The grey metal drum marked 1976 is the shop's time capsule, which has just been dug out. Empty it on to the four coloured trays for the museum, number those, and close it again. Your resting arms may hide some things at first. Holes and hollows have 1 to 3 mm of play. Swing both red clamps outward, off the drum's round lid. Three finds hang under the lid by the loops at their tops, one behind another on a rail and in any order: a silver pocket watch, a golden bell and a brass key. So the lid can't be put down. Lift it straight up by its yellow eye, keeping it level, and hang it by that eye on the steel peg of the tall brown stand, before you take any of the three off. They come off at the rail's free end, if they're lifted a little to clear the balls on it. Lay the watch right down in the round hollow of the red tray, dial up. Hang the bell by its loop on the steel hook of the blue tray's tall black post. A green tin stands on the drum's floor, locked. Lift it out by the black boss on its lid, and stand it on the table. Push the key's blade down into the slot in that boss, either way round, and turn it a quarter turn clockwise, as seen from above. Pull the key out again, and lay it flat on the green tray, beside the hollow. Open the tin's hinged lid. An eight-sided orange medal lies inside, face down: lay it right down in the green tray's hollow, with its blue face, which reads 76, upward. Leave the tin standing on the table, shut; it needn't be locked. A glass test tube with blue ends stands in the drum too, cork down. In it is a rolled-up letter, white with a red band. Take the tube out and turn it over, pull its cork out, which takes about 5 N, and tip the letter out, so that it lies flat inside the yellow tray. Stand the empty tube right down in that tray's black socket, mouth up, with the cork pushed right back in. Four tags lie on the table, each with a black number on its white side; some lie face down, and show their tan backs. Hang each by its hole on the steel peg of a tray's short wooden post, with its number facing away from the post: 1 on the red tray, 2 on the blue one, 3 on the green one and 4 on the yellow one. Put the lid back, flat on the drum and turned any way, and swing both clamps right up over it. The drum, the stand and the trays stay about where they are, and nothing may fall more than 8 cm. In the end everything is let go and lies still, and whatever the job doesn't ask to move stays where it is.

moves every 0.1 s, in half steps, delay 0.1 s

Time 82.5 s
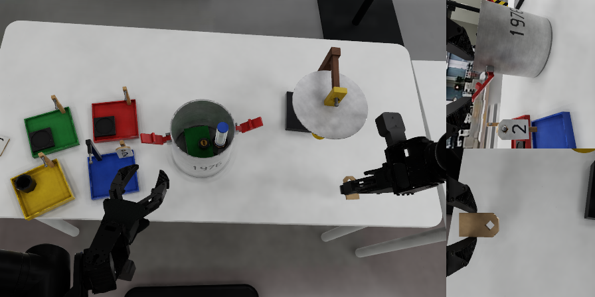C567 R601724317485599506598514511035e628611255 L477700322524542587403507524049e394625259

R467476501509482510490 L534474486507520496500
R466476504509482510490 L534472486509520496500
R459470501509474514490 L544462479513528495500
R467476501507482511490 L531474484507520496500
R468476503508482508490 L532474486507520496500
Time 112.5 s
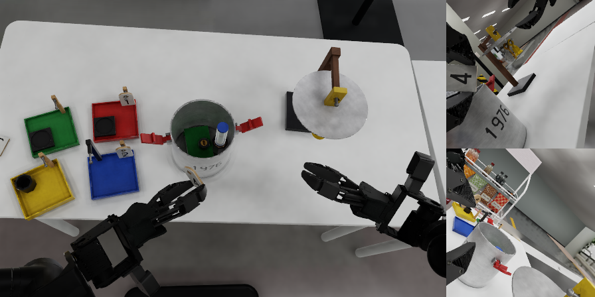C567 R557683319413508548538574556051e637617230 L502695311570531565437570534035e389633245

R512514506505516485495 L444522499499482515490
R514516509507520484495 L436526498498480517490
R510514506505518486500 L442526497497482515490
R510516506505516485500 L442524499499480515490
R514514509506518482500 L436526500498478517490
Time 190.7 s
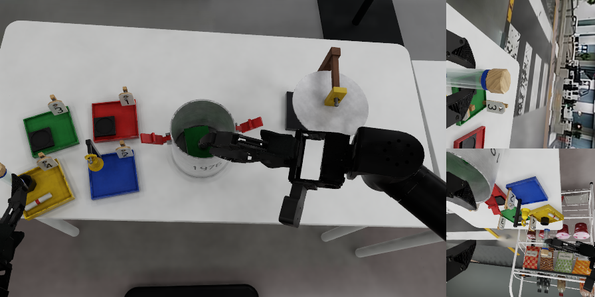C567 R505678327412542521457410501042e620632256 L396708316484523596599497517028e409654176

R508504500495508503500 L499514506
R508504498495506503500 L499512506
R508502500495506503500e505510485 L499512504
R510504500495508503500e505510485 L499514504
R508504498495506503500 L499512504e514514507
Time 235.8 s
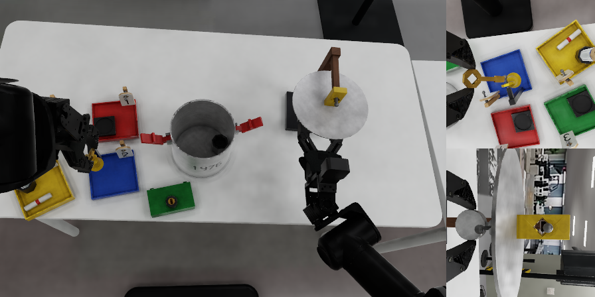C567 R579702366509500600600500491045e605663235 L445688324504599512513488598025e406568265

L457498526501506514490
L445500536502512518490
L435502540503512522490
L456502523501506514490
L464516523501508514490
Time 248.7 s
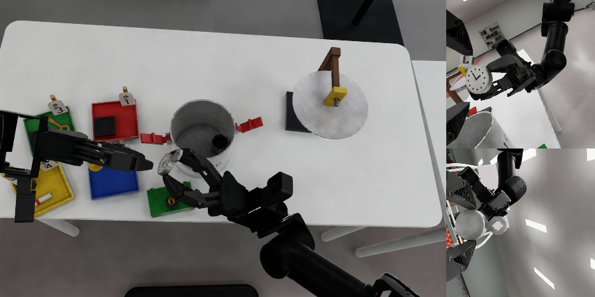C567 R486668313417450526512530595045e590669239 L482667313592540500465581548061e385600252

L518510498
L514508499
L508506500
L506506501
L508506500
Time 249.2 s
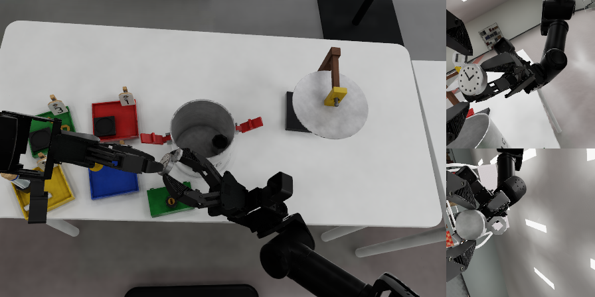C567 R486668313417450526512530595045e590669239 L486669313592540500465581548061e387601254

L512508499498498500500
L512506499
L506504499500500500460
L500502500500500500460
L498502499500500500460
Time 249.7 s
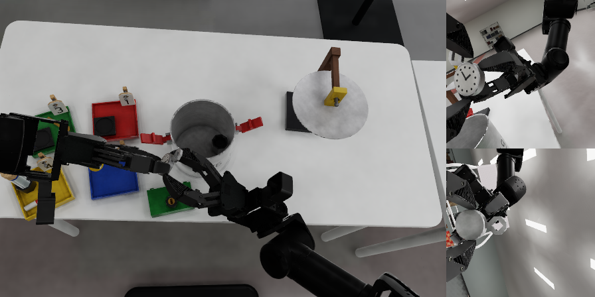C567 R486668313417450526512530595045e590669239 L488670313592540501465581547050e387601255

L500500498500500500460
L500500498500500500460
L500500498500500500460
hold
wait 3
R502500500500500500517
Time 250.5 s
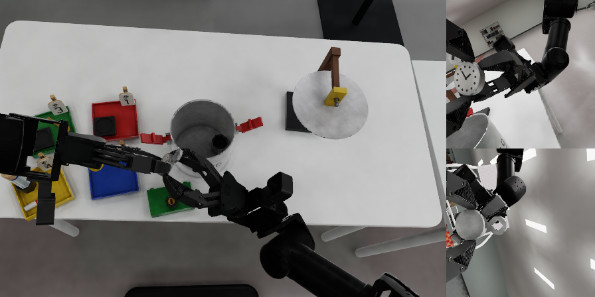C567 R486668313417450526512530595045e590669239 L488670313592540501464581547045e387601255

R502500500500500500517
R502500500500500500515
R502502500500500500509
R523514493
R542526486
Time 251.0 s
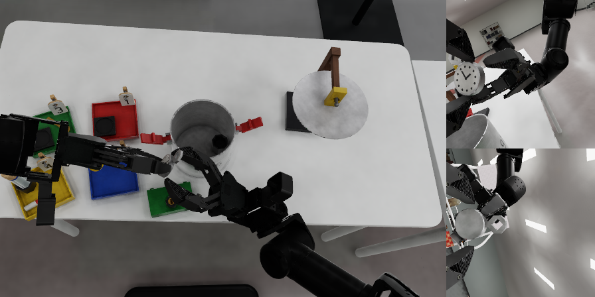C567 R487668313418450526512530595061e590669239 L489670313592540501465581547045e387601255

R546534487 L478512521498494511490
R540528489 L459524543497486521490
R535522490 L459522546499484521490
R519514494 L461524542498486519490
R506506499 L457530545497484523490
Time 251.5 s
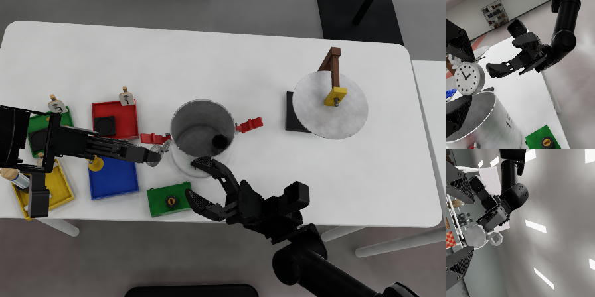C567 R496674310417450526512530595061e594669236 L481675320585551508450576542045e387600256

L461526542499486521490
L462526540498486519490
L457536543497484523490
L462532540499486521490
L464530539499486521490
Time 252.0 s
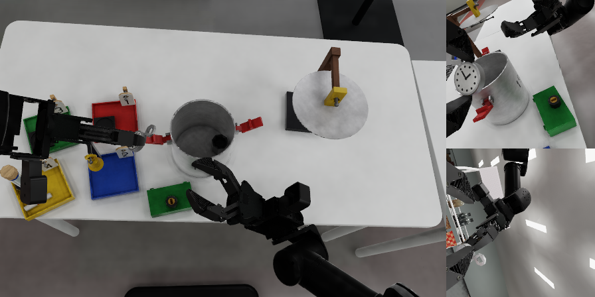C567 R496674310417450526512530595061e594669236 L470683331572568517431565532045e389598258

L459534543497482523490
L462530540498484519490e511510514
L462532540499486521490e514512517
L461536544497484523490
L468528540498486519490
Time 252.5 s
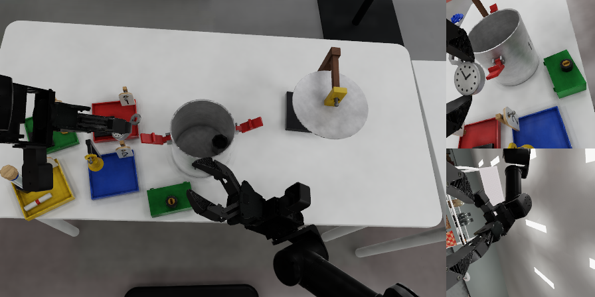C567 R496675310417450526512530595061e594669236 L460692341553581525416550519045e393599262

L462532540498486519490
L456540541497484523490
L464536537499484521490
L466542532499484521490
L465552533497484523490
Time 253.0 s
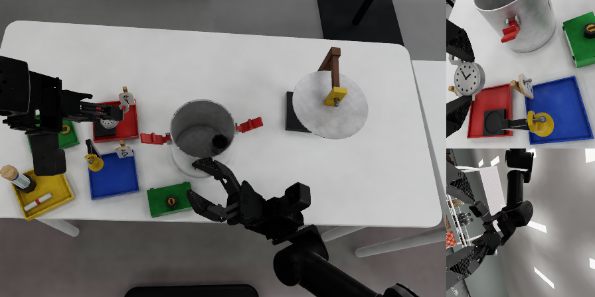C567 R496675310417450526512530595061e594669236 L450701351533590530406533506045e399600269

L471546527496486519490
L471550525497484521490
L469558528497484523490
L478556520496486519490
L476556520498486519490
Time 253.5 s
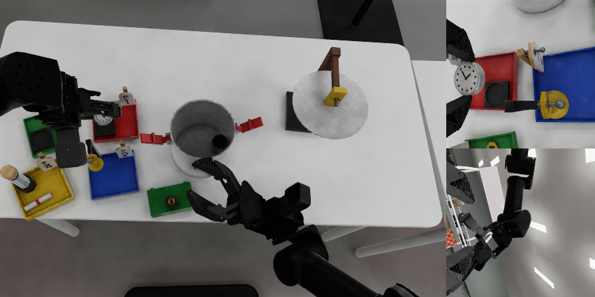C567 R496675310417450526512530595061e594669236 L443713358511595530401514492045e409605276

L476556520498488519490
L481550515497490515490
L484536512498492511490e528534508
L489530505499494506490
L500528502
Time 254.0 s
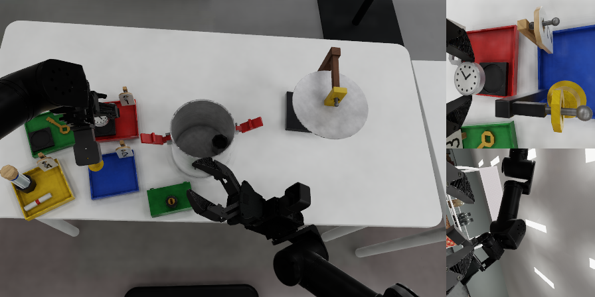C567 R496675310417450526512530595061e594669236 L438725362496596529401501483045e418613280

L502524501
L500518502
L498516500
L498516500
L500518500
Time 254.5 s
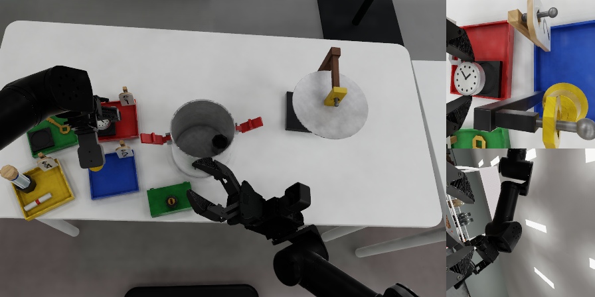C567 R496675310417450526512530595061e594669236 L438730362496596529402501483045e421617281

L500518502
L500512502
L498504500
hold
hold
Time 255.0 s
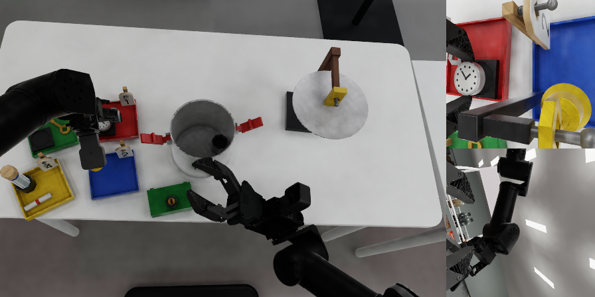C567 R496675310417450526512530595061e594669236 L438732362495596529402501482045e422619281

hold
L501506498
L501510498
L501512498
L502510500
L500510500
L500510500
L498508500
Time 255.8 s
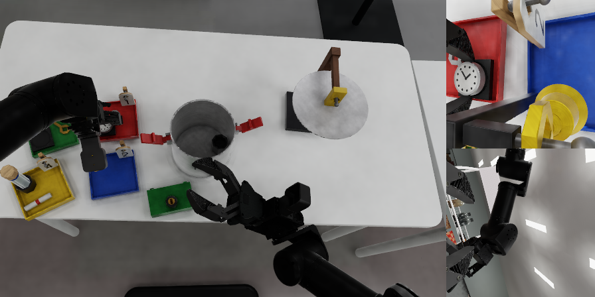C567 R496675310417450526512530595061e594669236 L438735362496596529402501483045e423620281

L500508502
L500506502
hold
hold
hold
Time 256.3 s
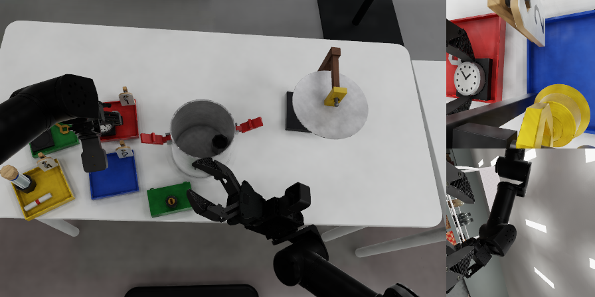C567 R496675310417450526512530595061e595668235 L438736362495596529402501482045e424621281

R506516499493506487500 L500502500500500502514
R512532497484512475500 L500500498500500502513
R514538491481512472500 L501500498500500500511
R512534489481512472500 L500498500500500500506
R510528489482510475500 L499466502
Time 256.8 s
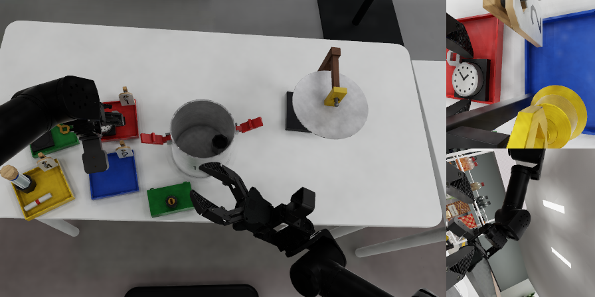C567 R499681311413469539527536589061e605663232 L438736362495596529402500483056e423621281

R507524488485508479500 L500436502
R504520491488506482500 L503432505
R508524492485508479500 L516438496499488488500
R511532493482510474500 L520440487497474478500
R510534489481510472500 L516434490496470476500
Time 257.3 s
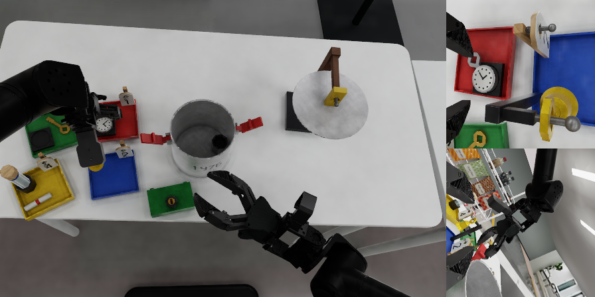C567 R503689311414494551544542579061e616655230 L438724360498596527403504476057e416613279

R510530489482512474500 L520434489496470476500
R511526493483512473500 L520432489498470476500
R511528493481510472500 L520434487498472476500
R511528495481510472500 L520434487496472476500
R511526495483512473500 L520434487496470476500
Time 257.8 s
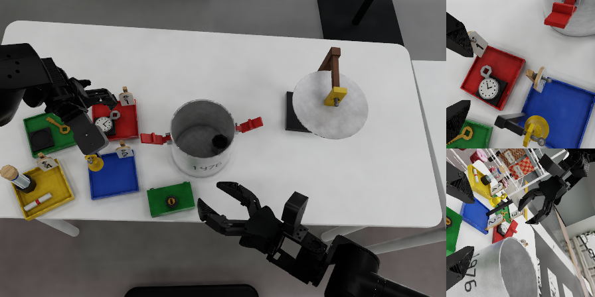C567 R507700309424527559564541565061e623647230 L442708356511596524417523449057e403608272

R511526495483512473500 L520432487498470476500e456496461
R511528493481512472500 L519434485498470476500e457498459
R512526497483512471500 L523434484496470476500
R508522500483510473500 L521436483496472476500
R508524500483510473500e476522520 L523444482496472476500
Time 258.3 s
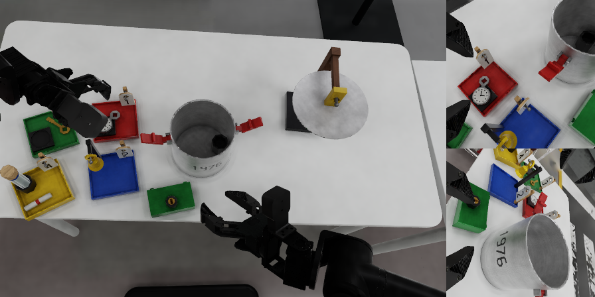C567 R512710307443556560582531549061e622646234 L446692353525593526442536427057e393606262

R509524502483512473500e468528522 L522454479497470478500
R510526500483512473500 L530480470497472478500
R511528502483512473500 L535504463496472476500
R514528505483512473500 L539526454495472477486
R514528505483512471500 L539530454496472476486
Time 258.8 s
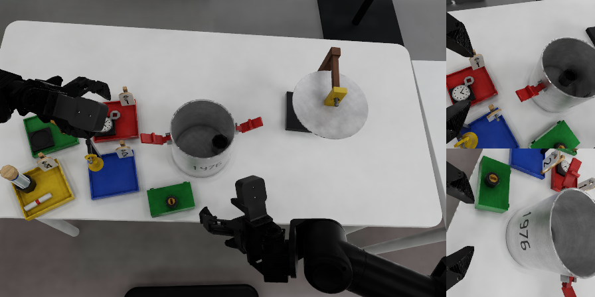C567 R516719306467578553593516534061e614653241 L452687346536587532474543413056e386606254

R515530505483512471500 L540532452496472476489
R513532501483512473500 L536534453495470477495
R507518503492508483500 L538534452493472477500
R499504504 L538534452495472477500
L536532453495472477500
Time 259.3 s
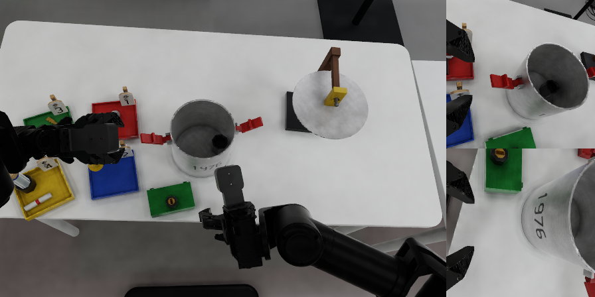C567 R519726306489589544597500524061e603658249 L461696336545580541509541409044e383612247

L536534451495472477500
L537534454495470479500e496534476
L536536451493472477500
L538534452494472475500
L535534455495470477500
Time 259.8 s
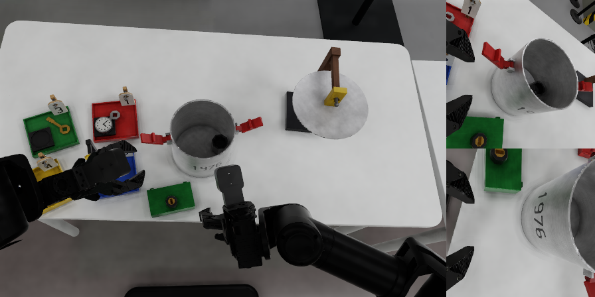C567 R519726306489589544597500524061e603658249 L470705325548571551543532415044e382619242

L538534450495472477500
L540534452495472477500
L539540448492472475500
L539540448492472475500
L534540451493472477500
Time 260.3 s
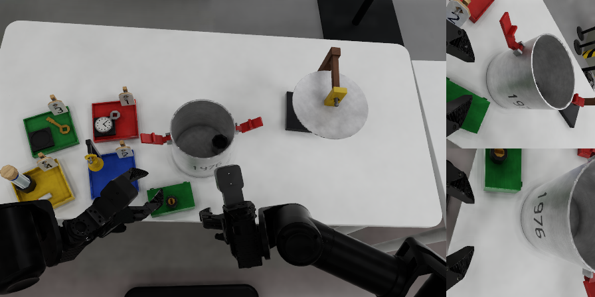C567 R519726306489589544597500524061e603658249 L478713315546562563570517431044e383628238

L531536456494476481500
L523528466494484485500
L517526476498490490500
L509526486499492494500
Re504492509 L509524488497496495500
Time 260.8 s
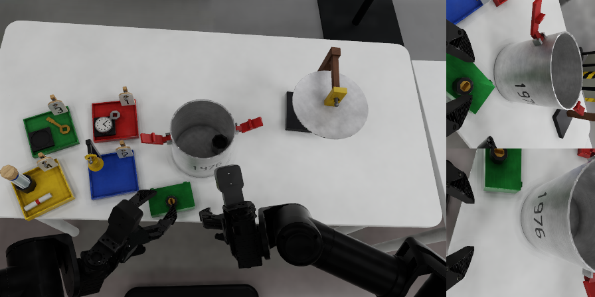C567 R519726306489589544597500524061e603658249 L484720308543558569583504444044e387637236

Re504492509 L504518493499496496500
L504514493
L506516490498496499500
L506514492499496496500
L506512492
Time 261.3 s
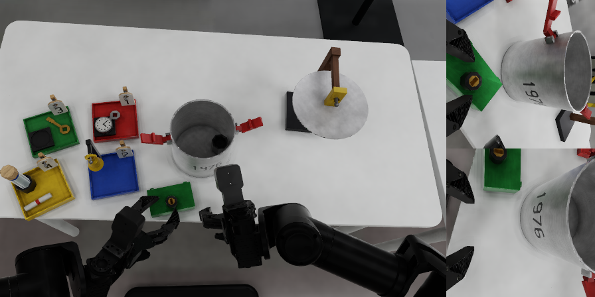C567 R519726307489589545597500524061e603657250 L485725306542558570585502448044e389640236

L504512493498498499500
L505504497
L504498499
hold
hold
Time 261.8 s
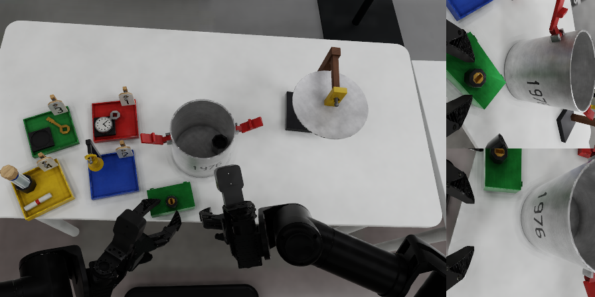C567 R519726306489589544597500524061e603657250 L485727305542558570586500449044e390642236

L506504509
L510508516
L511510520
L511512522
L507506513502500500460
L501500506502500500460
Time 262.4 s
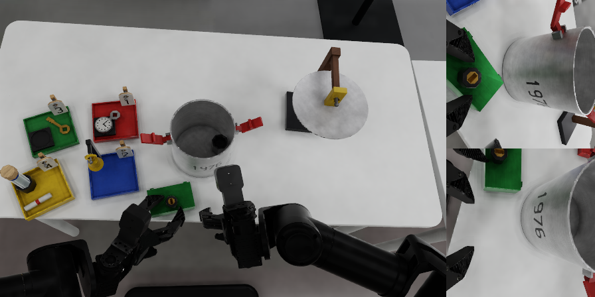C567 R519726306489589544597500524061e603657250 L488729309542558570586500449040e392644237

L500500502500502500464
L500500500500502500473
L500500500500500500472
L500500500500500500472
L500494502485500495490
L499490504470500493490
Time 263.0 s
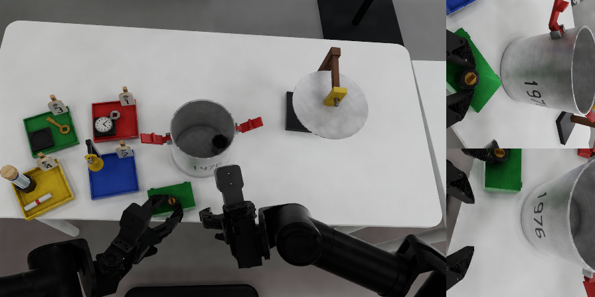C567 R519726306489589544597500524061e603657250 L488729309542558569586498449028e392644238

L499486504468502493490
L497486507468502493490
L497486507467502491490
L498486509467502491490
L496488509468500493490
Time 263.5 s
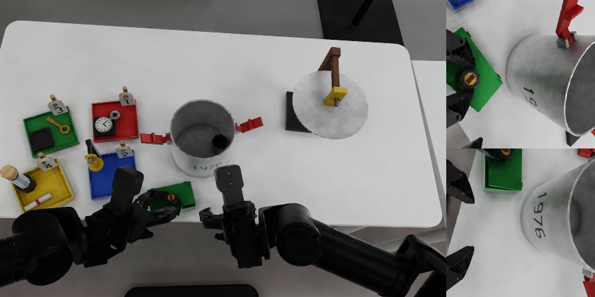C567 R519726306489589544597500524061e603657250 L488726310548573548585476453028e390637243

L496488511468500493490
R469500501 L497490513472502494490
R439502502e450516524 L497492513476502495490
R430502500 L497494513478500495490
R434504501 L497494513478500495490
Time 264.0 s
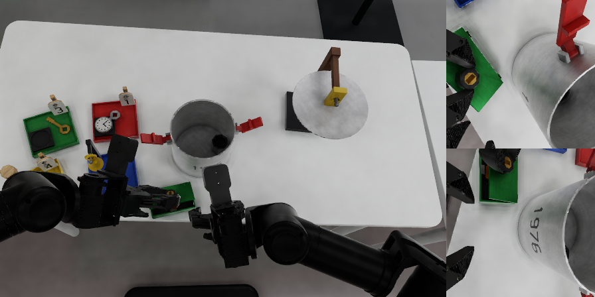C567 R511726306489589544597500524061e597659253 L487723312553580526582458461028e392633251

R431504502 L497494513478500495490
R435504503 L497494513479500497490e522504526
R443504503 L497496513481500496490e522506524
R453504503 L497496513485498495490
R459502501 L496498511487498497490
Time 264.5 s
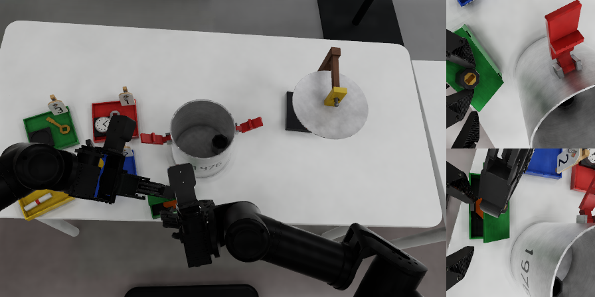C567 R495726306489589544597500524061e583663257 L487722313557581510580448471028e397633257

R470502503 L496498509489500498490
R476502502 L498498509494500499490
R480502503 L497498507496500499490
R486500503e489492513 L497500507
R497500503e499490515 L496498511485498497490
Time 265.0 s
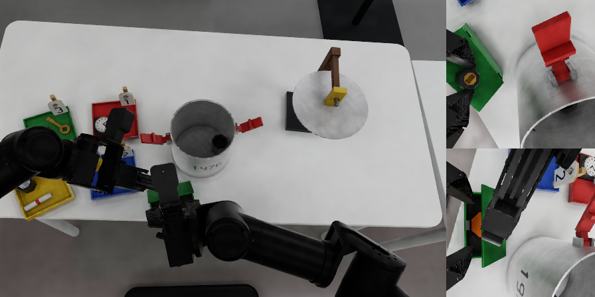C567 R487727306489589544597500524061e576663258 L486722314559581504579444475028e401632262

L497496513472498494490
L495498514481500496490
L493498516481500496490
L493498516474500494490
L493500516481498496490
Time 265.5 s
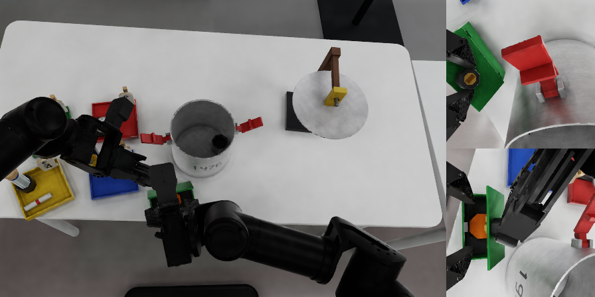C567 R487727307489589545597500524061e576662260 L486721316563577487575436487028e411631270

Re502492510 L494500512492496500490
Re502492510 L495500505
L497500503
hold
hold
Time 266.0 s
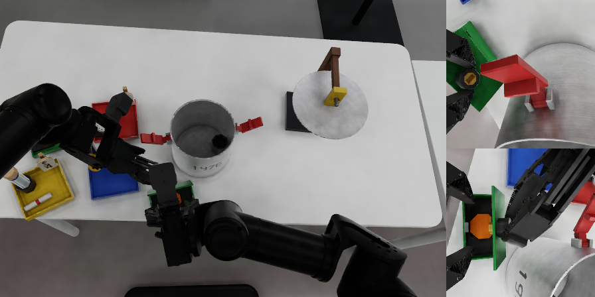C567 R487727307489589545597500524061e576661261 L486721317564575483575434492028e418631275

R499516506498498500494
R499528513498496500494
R504528516500498498495
R500516510
R497514507
R497514507
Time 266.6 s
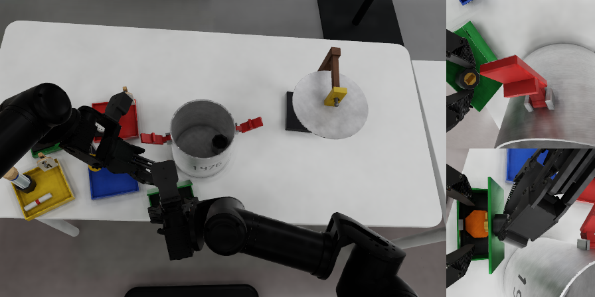C567 R488732309489589543597500525056e575661261 L486721318564575483575434492028e418631275

R499514506502498500500
R497510505
R497510503
R497510505e498492511
R497512505e498492511
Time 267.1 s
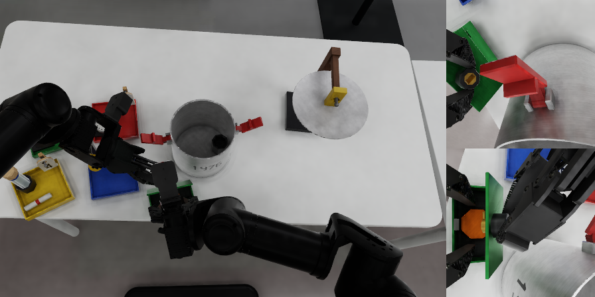C567 R487736310488589544597500526056e574661261 L486721318564575483575434492028e418631275

R499506506
R499502502500500500460
R498502500500500500460
R498500500500500500460
R502500501500500500460
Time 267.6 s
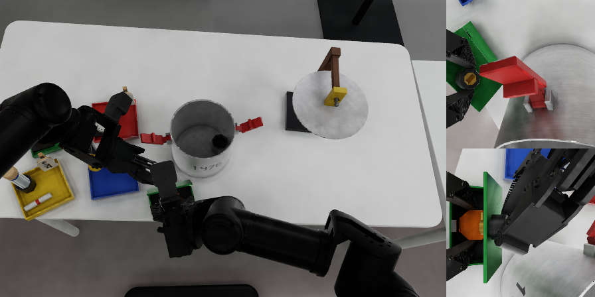C567 R487737311488589544596500526043e574660263 L486721318564575483575434492028e418631275

R502500501500500500460
R502500500500500500460
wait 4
R500494500
R498488500
R497480503
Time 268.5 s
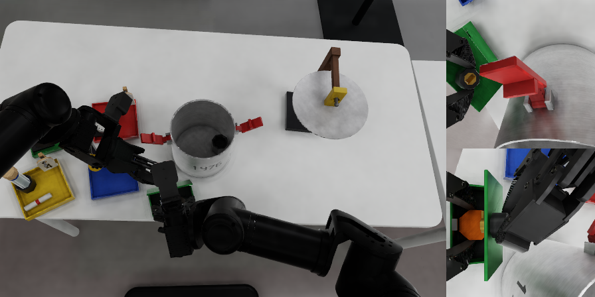C567 R487736311488589544597500526043e575660263 L486721318564575483575434492028e418631275

R497476503
R498474500
R499472496
R501470485
R504468474
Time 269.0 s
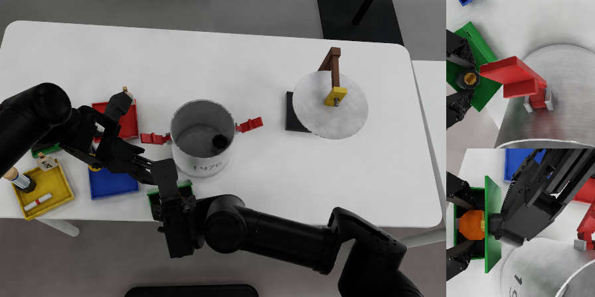C567 R488731310489589544597499526043e577659263 L486721318564575483575434492028e417631274

R530478481 L501502496513500503490
R555488489 L502502491526500506490
R561492496 L503502487524502507490e435498458
R556492493499502502490 L507502484524502505490e448498461
R561492496 L507504484526502506490
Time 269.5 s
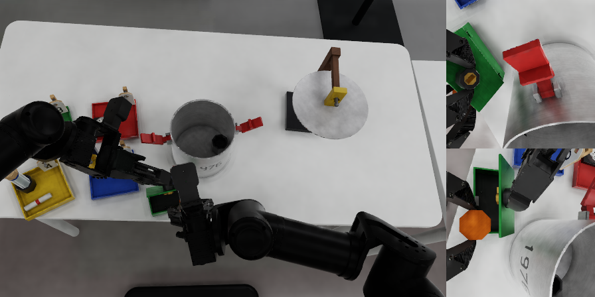C567 R499727307489589544597499526043e588657261 L485721317561579496578440482028e406631267

R561494498e557478491 L509504484524502505490
R559492497 L509504484524502505490
R559490499 L507504484524502507490
R553492500502502500490 L507504484522502505490
R533494499 L506502488515500503490
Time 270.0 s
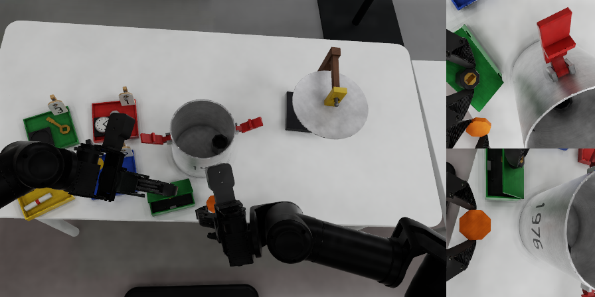C567 R516726307489589544597500525043e602652257 L486722315556582514581450469028e396632257

R507496496 L505504486521500503490
R498496500 L507508484532500507490
R496498501 L510508479535500508490
L513508476534502506490
L511510477536502506490
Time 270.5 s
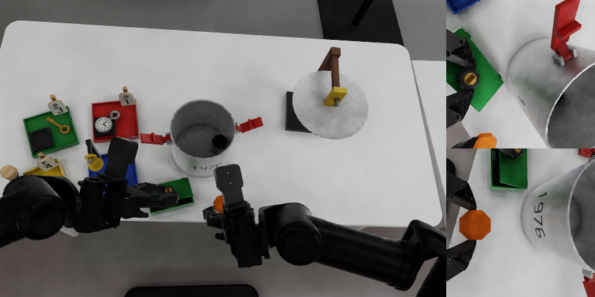C567 R519726306490589544597499524043e605651256 L486724313550579536584467457028e391634248

L511512479534500506490
L510508481517500504490
L509508484517502502490
L506508492526502506490
L506510488521500503490
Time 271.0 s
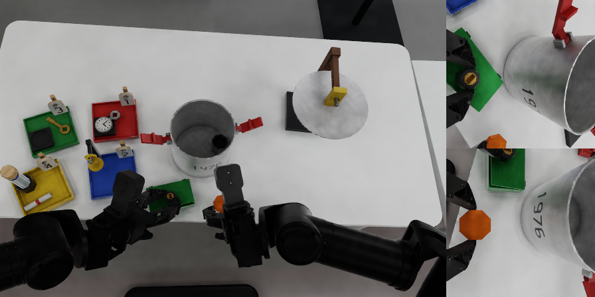C567 R519726306489589544597500524043e605651256 L487727311545569556585485450028e390639241

L507508488521500503490e506528474
L504512491526498506490
L504510493521498503490
L505506495508500500490
hold
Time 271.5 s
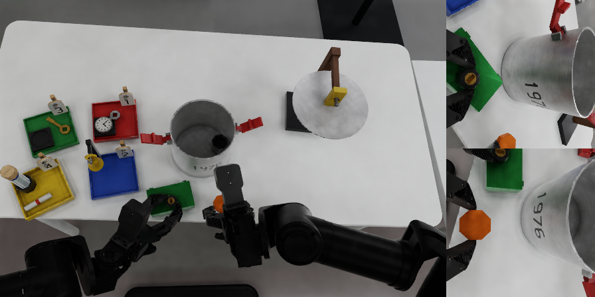C567 R519726306489589544597500524043e605651256 L487729309542559569586499448028e392645236

hold
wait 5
R494490499493502514490 L500500500500500500516
R488478501484504530490 L500500500500500500516
R496472509483506533490 L500498500500500500514
R496472511484506530490 L500498500500500500508
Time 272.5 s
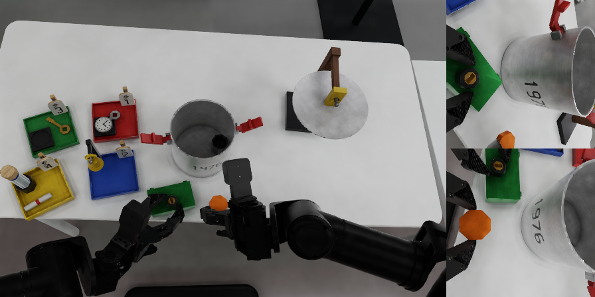C567 R516723306476590537596516522043e609649255 L488729309543559569586499448038e392645236

R494472508484506530490 L498472500
R496474507484506530490 L498446500
R496476507484506530490 L503430505505508486500
R496478507483506531490 L510432506508516473500
R497478507483506531490 L501440506508518473500
